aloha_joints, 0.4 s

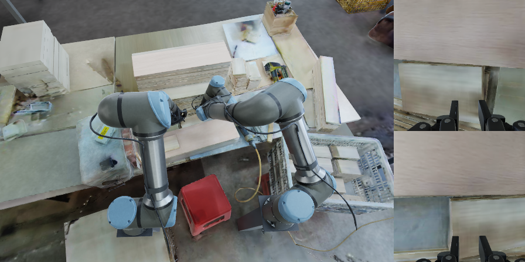R joints -57 -140 -89 -36 105 196, 627 0 91, -9 28 -96, -29 91 29, 25. L joints -89 -130 -112 -21 73 161, 586 131 92, 9 -28 -96, -30 91 -29, 26. Camera -111 49 1242, 47 -1 -88, -3 -100 0
[-1.559, -2.273, -1.956, -0.364, 1.280, 2.812, 0.29, -0.995, -2.443, -1.547, -0.625, 1.836, 3.419, 0.29]

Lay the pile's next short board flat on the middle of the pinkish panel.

[-1.554, -2.359, -1.940, -0.294, 1.279, 2.816, 0.29, -0.998, -2.512, -1.532, -0.572, 1.837, 3.416, 0.29]
